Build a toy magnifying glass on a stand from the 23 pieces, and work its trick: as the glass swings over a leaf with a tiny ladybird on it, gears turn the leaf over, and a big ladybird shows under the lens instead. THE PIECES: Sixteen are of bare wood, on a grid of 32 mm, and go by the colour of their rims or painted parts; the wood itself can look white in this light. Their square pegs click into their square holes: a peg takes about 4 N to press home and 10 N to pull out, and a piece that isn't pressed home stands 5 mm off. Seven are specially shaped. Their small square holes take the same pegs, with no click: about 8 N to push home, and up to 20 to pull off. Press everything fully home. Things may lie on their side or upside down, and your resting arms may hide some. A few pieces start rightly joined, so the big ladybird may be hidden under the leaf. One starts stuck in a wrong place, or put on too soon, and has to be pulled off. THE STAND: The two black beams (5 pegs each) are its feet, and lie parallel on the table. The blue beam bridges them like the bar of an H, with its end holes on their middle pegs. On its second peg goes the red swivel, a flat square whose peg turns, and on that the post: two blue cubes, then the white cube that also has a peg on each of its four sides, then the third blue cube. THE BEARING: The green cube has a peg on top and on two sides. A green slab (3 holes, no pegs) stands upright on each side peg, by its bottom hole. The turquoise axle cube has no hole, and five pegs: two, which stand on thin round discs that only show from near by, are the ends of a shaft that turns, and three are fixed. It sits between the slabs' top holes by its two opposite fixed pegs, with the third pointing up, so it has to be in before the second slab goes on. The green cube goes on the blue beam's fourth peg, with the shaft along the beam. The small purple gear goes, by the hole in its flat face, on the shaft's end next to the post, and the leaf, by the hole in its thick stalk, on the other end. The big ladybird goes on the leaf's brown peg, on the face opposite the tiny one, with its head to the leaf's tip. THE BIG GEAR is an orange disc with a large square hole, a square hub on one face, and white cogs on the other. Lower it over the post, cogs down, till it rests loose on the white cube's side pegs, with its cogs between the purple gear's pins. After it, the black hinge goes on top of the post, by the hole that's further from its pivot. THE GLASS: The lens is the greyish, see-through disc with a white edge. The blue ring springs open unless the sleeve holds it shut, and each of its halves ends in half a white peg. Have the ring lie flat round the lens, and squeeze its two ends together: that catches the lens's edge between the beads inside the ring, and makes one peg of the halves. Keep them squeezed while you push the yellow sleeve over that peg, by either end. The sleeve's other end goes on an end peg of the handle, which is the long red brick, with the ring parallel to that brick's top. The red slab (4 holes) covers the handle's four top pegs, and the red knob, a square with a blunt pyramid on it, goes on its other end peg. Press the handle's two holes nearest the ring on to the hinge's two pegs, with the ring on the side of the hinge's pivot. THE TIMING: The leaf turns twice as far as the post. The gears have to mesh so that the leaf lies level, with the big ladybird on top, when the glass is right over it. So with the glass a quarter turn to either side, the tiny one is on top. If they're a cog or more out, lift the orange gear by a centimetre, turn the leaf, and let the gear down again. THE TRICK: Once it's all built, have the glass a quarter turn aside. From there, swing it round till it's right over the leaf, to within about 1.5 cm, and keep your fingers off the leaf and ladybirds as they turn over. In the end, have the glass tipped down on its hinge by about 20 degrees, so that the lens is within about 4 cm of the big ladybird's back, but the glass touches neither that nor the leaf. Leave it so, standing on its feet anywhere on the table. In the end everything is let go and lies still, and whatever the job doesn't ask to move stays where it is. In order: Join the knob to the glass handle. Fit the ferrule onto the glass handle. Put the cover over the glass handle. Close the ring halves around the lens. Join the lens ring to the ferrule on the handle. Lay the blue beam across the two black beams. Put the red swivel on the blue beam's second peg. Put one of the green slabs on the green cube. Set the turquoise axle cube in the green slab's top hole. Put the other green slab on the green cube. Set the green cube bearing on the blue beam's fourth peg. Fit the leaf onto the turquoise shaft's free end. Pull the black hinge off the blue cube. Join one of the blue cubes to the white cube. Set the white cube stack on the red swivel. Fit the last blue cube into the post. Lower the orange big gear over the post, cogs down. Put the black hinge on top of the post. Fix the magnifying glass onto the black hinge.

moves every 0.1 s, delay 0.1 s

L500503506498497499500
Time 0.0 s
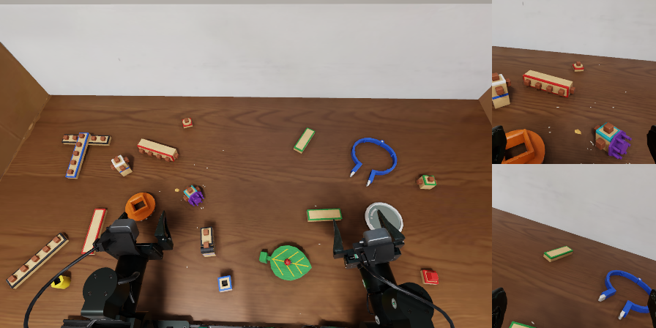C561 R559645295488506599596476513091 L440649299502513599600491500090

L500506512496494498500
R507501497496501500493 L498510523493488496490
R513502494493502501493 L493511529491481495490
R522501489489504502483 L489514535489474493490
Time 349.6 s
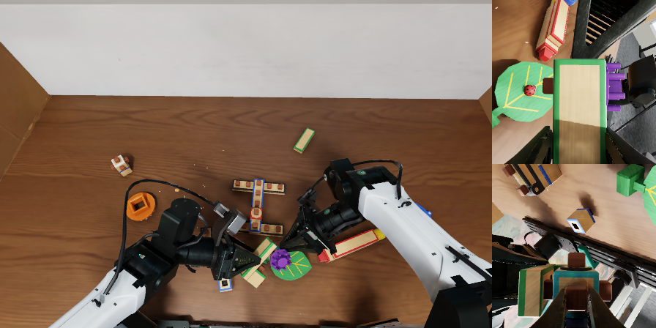C561 R519653280425559471566563459013 L505652274591541497531426440031

L501501499501499499490
L503503498
R495492504501501504490 L503510491497501501490
R489484508503502509490 L503517484492503503490
R483476512504503514490 L501521477489504504490
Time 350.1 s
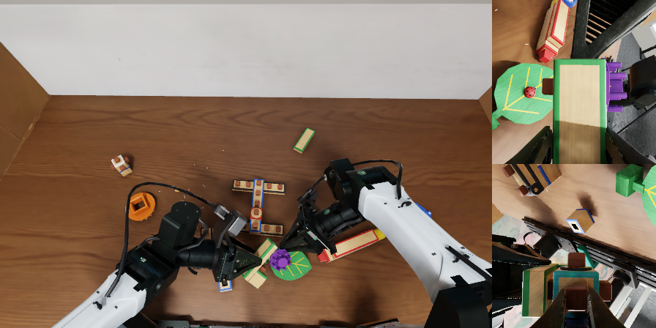C561 R519653280425560471566563459013 L506653274592540499531427439031

R478467515505503519490 L499526471485506505490
R475460517505504523490 L497529466482507506490
R472452519506504527490 L497532460479509507490
R473452519505505527490 L497530461479509506490
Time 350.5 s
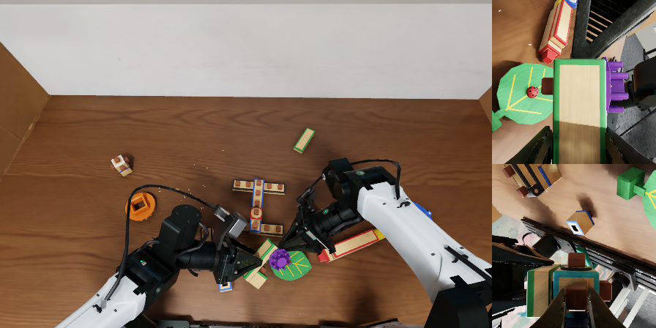C561 R518654280425560471566563460013 L505654274591541501532428438031

R474452518505505527490 L498529461479510506490
R480462513503504521490 L499522468483508504490
R484469510501504516490 L500516475486507502490
R487475508500503513490 L501513479489506501490
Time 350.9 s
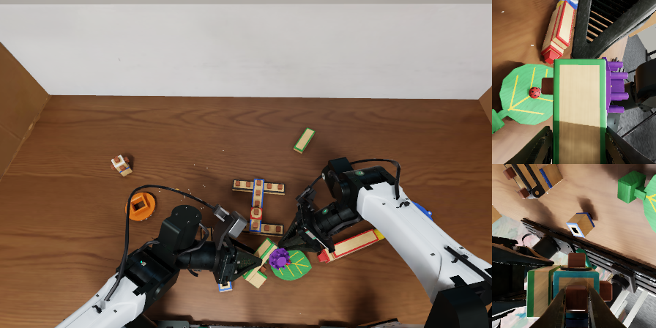C561 R518654281425560472566564461013 L505654274591541502533429438031

R489478506500503512490 L501511481490506501490
R491482505500502509490 L501509485491505500490
R493485504499502508490 L501508488492505500490
R494487503499502506490 L501506490494504500490
R495490503500502505490 L501504492495503500490
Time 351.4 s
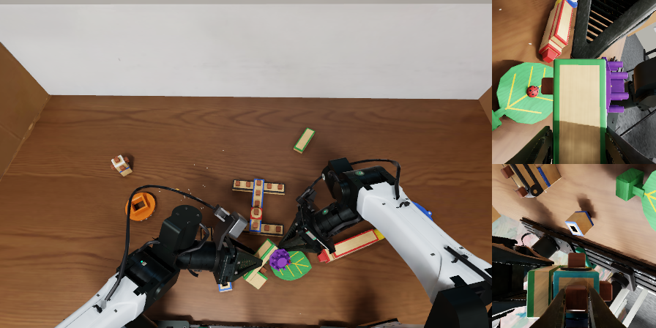C561 R518654280426561471567563461013 L506654274591541501533428439031

R497492503500501504490 L501502494496503499490
R498494501499501503490 L502501496497502499490
R500496500499501501490 L502499498498502499490
R500497500 L502498499499502499490
R500497500 L502498499
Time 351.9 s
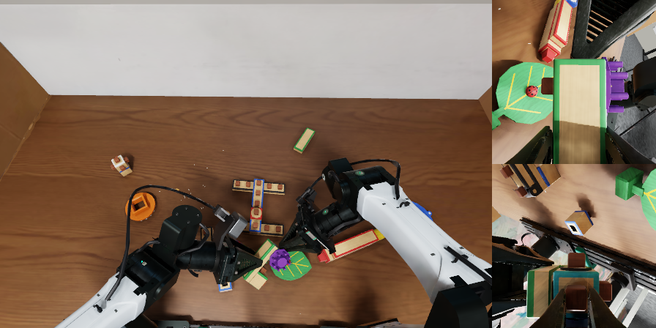C561 R518654280426561471567563460013 L506654274591541500532427439031

R499497501 L502498499
R499496501 L502498499
R499496501 L502498499
R498496501 L502498499
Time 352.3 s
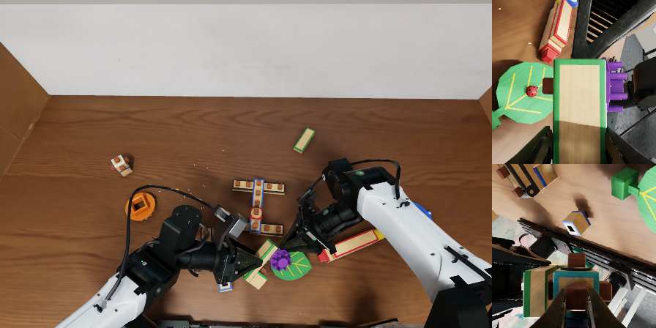C561 R519654280427562471568562460013 L506654274591541500532427439031

R498495501 L501498499
R498495502500501503490 L501497500
R498494502500501503490 L501497500
R498494502500501503490 L501497500
R497494502500501503490 L501497500
R497494502500501503490 L501497500
R497494502500501503490 L501497500
R497494502500501503490 L501497500
R489483508502502510490 L502509489495502500490
R480472514504503517490 L503521479490504500490
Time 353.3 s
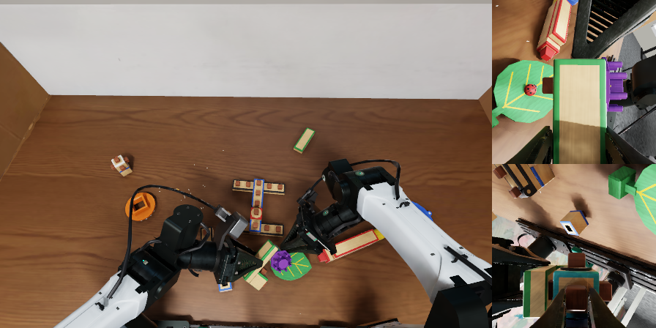C561 R519655280427562470568561460013 L506654273591540499532427440031

R474460518506504524490 L501530469485506503490
R468449521507504529490 L497536459480508507490
R463437523508504535490 L495540450477510509490
R459425524508504541490 L493543442473512510490
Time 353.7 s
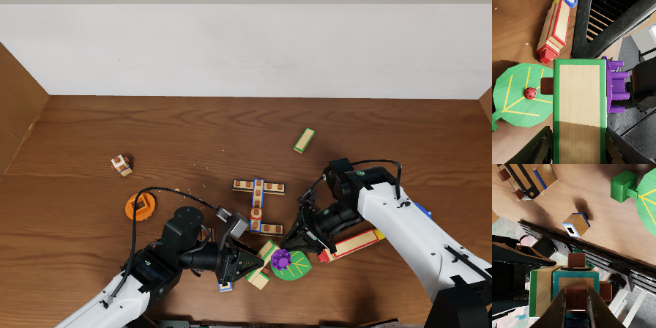C561 R519655281427562472568562461013 L507655274592539500531427440031

R460425522507504541490 L494542441473513509490
R461424520506504540490 L494540441473514508490
R461424519505503541490 L495538440474515507490
R462423518505503541490 L495538440474515507490
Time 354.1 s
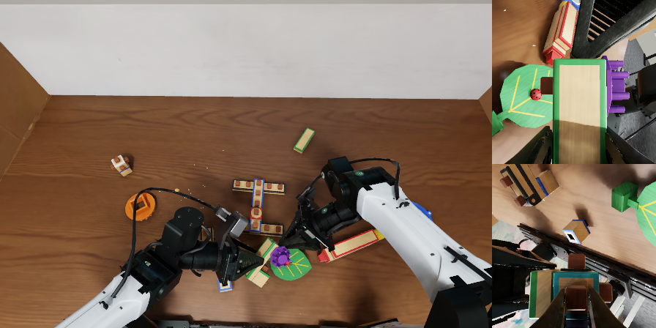C561 R519656282427563474568563462013 L506656275591540503534427441031

R472444511502503530490 L498525456482512503490
R482464505499503519490 L500513473490508500490
R492479499497501511490 L500504483496506498490
R501493494496500502490 L501494497503503496490
R499493497498500503490 L500498498502502497490
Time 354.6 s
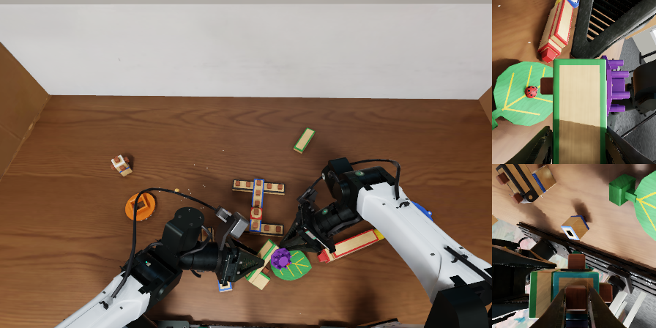C561 R519655281427563472568561460013 L507655274592539500532425442031

R498493499500500504490 L500500498503501498490
R497493500500500504490 L499500498503501499490
R497494500500499504490 L499500498503501499490
R497494500500499504490 L499500499503501499490
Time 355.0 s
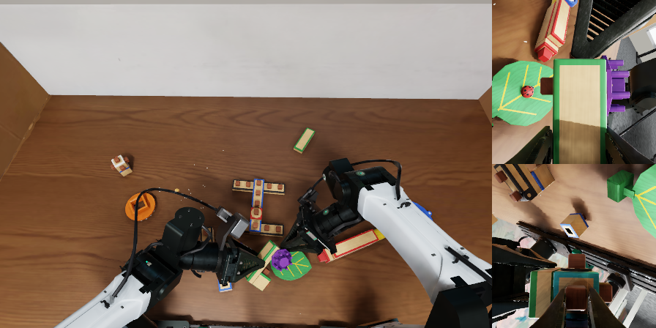C561 R519655280427562471568561459013 L507655273592538499531424442031

R496494500500499504490 L499500499503501499490
R496494501500500504490 L499500499503501499490
R496494501500500504490 L499500499503501499490
R496494501500500504490 L499500498503501499490
R496494501500500504490 L499500498503501499490
R496494501500500504490 L499500498503501499490
R496494501500500504490 L499500499503501499490
R496494501500500504490 L499500499503501499490
R496494501500500504514 L499501498503501499490
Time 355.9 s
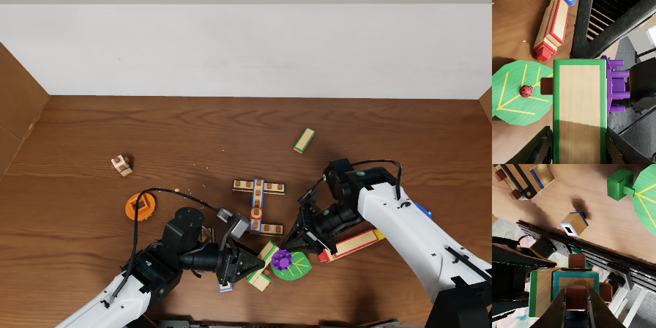C561 R519655280427562471568561459013 L507655273592538498530424442031

R496495501501500504509 L499501498503501500490
R497496502501500503506 L499501499
hold
L499501500
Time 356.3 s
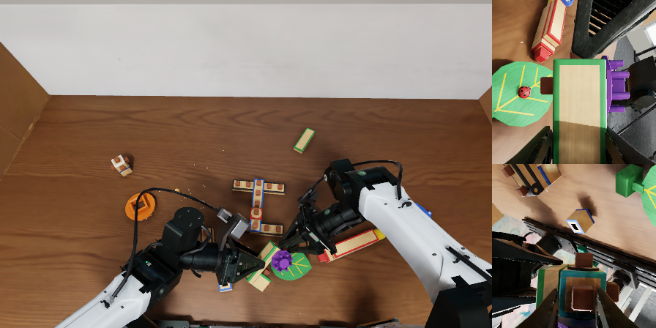C561 R519654280425559471566563459023 L507655273593537498529425441031

L499502500
L498502500
L498502500
L499502500
L499502500
L498502500
L498502500
L499502501
L499502501
L498502500
L498502500
L499502500
L499502500
L499502500
R505495502 L499502500
R510491503 L499502500
R517486506 L498503500
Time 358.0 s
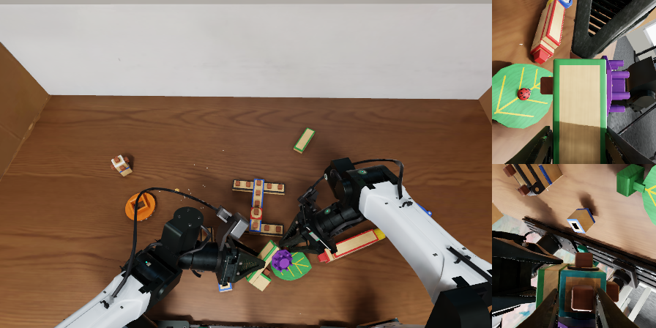C561 R519652280425560471566563459023 L507654273593536498528425440031

R523485510 L498506500
R521489512 L498507500
R521500507503497498500 L499505502
R516508501501497496500 L499504502
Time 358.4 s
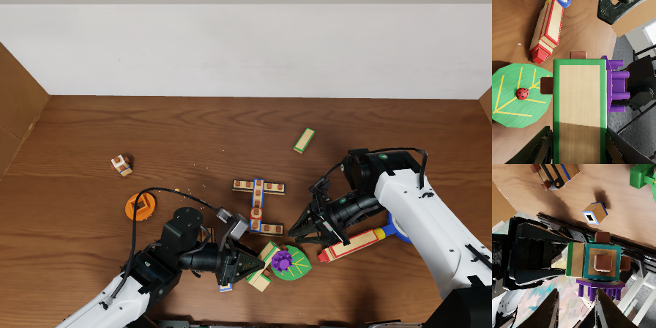C561 R523643284422556474562567458022 L507654273593536498528425440031

R512512498500497495500 L499504501
R510513496498497494500 L499503502
R510513496497498494500 L499504502
R510514496497498494500 L499503502
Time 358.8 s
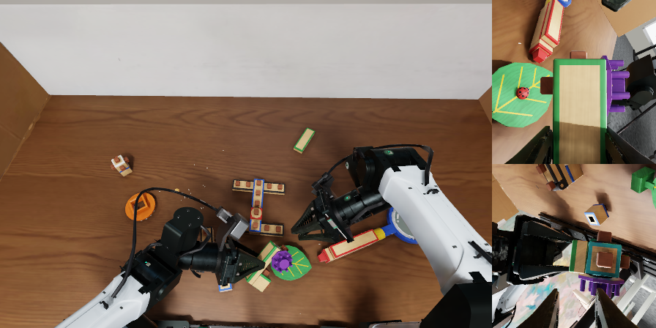C561 R524642284421556475561569461022 L507654273593536497528425440031

R510514496497498494500 L499504502
R510514496497498493500 L499503502
R510514496497498493500 L499504502
R510514496496498493500 L499503502
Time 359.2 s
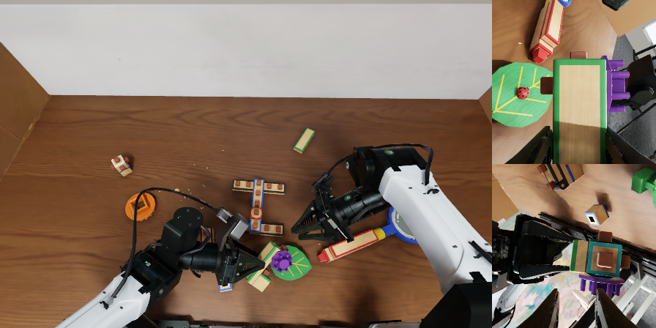C561 R524642285421556475561569461022 L507654273593536497528425440031

R510514495496498493500 L499503501
R510515495496498493500 L499503501
R510515495497498493500 L499503502
R510515495496498493500 L499503502
R510516497497498492500 L499503502
R512521503498497489500 L499503502
R515528512499496483500 L498503502
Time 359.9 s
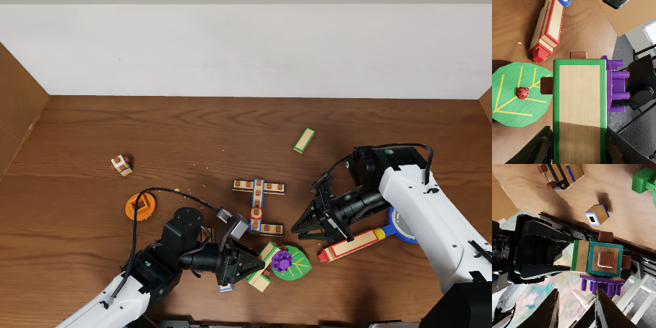C561 R524642285421556475561569461022 L507654273593536497528425440031

R519537522501496476500 L499503501
R524545531503497470500 L499503501
R527550540504498464500 L499502500
R530554549505500459500 L499502500
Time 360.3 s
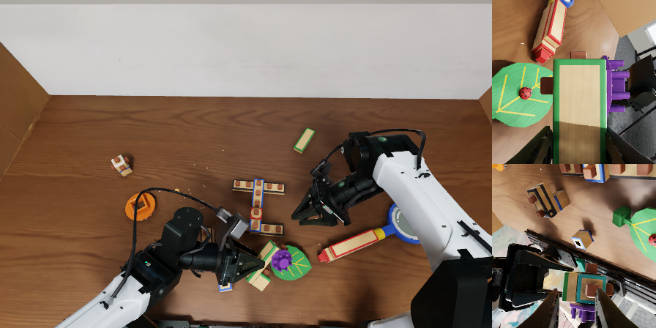C561 R527648295430568478571563468022 L507655273593537498529425440031

R533556559507504456500 L499502500
R537555568510508454500 L499502500
R539551574513512453500 L499502500
R539546578516516454500 L499502500
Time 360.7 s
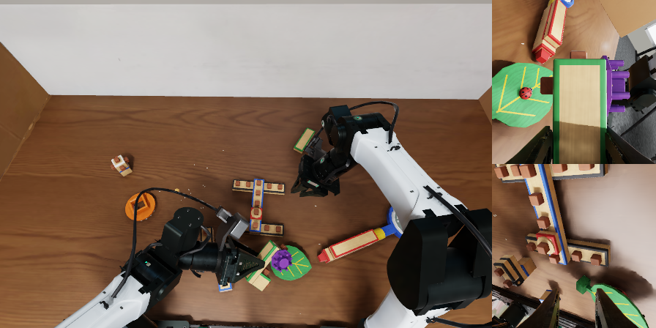C561 R530659318455589491587542474022 L507655273593537498529425440031

R538539579518519455500
R537532577520522458500
R535526572521524462500
R534521564521525465500
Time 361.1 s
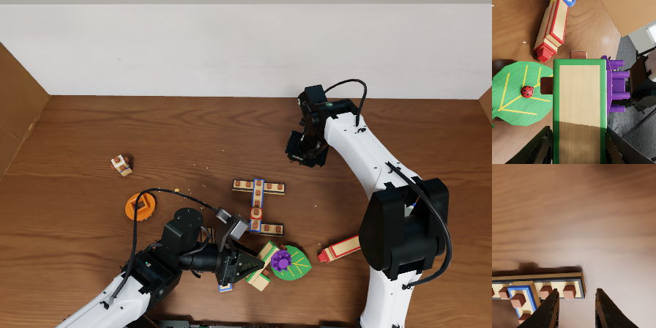C561 R533667345484597517593521468022 L507655273593538499530425440031

R532516555520525469500
R530512544517523473500
R529510532514520477500
R528509521510517481500
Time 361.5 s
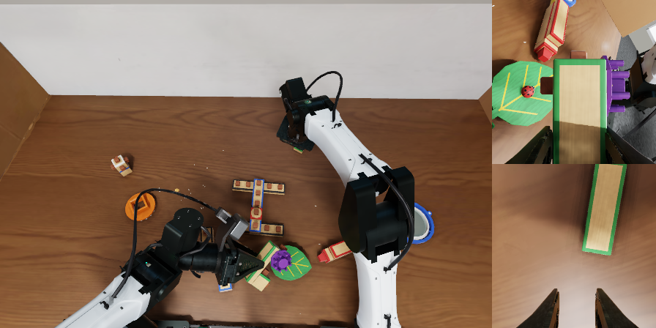C561 R535669363507592538589511456022 L507655273593538499530426440031

R526510510505513484500
R524510505503510486500
R521511502501508488500
R520512501501507488500
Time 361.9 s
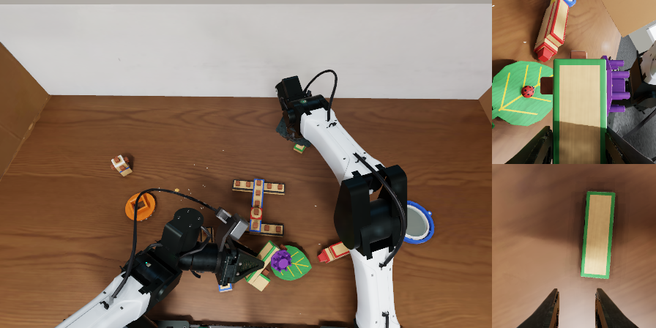C561 R537668367515589543586509450022 L507655273593538499530426440031

R519512500500507489500
R519513500500507489500
R519513500500506489500
R519513500500506489500
R519513499500506489500
R518513499500506489500
R519513499499506489500
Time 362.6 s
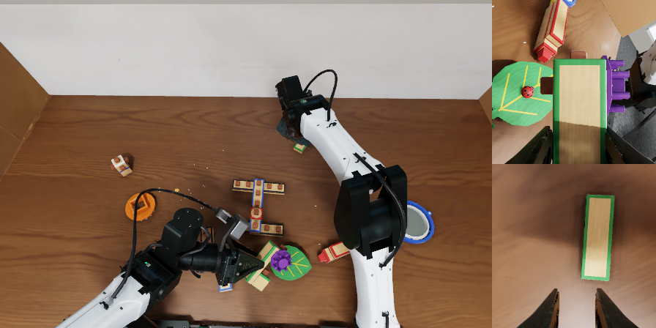C561 R537668368515589543586510450022 L507655273593538499530426440031

R519514499499506489500
R519513499499506489500
R519514499499506489500
R500500500500500500500
hold
R503501500
R509502500500502495500
